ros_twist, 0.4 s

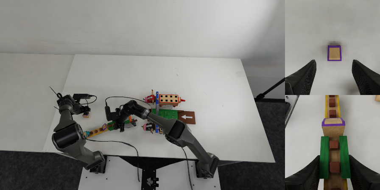R 209 221 81, -16 48 -86, 95 31 -1, 42. L 283 441 76, 14 0 -99, 3 -100 0, 60. Camera -81 34 996, 48 3 -88, 4 -100 -1

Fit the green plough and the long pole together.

right_twist: {linear: {x: -0.002, y: -0.002, z: -0.027}, angular: {x: 0.01, y: -0.01, z: -0.04}}
right_gripper: {position: 0.000}
left_twist: {linear: {x: 0.000, y: 0.000, z: 0.000}, angular: {x: 0.00, y: 0.00, z: 0.00}}
left_gripper: {position: 0.060}
